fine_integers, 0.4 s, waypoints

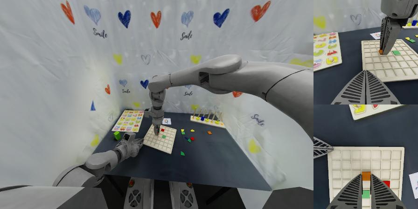R 339 24 30, 0 0 -100, 93 -36 0, 22. L 275 132 26, 74 -34 -58, -42 -91 -1, 0. Base. Camera -115 25 582, 84 1 -54, 0 -100 0
33879,2443,3027,25842,17817,-38,2158,27487,13194,2592,25660,-5775,13304,0,0,0,0

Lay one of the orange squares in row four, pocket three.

33285,2345,2505,26009,17774,-223,1770,27479,13198,2595,25658,-5797,13329,0,-6,-6,4
